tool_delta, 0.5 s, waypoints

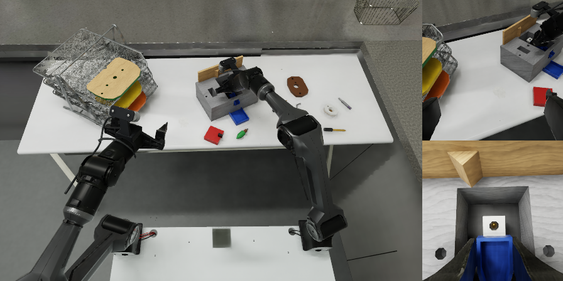R 79 808 697, -27 82 51, 89 1 45, 30. L -170 603 388, 25 46 85, 96 3 -29, 100. Camera 895, 1 87 49, 100 -1 0

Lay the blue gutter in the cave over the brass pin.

R495499511500496499489 L500500500
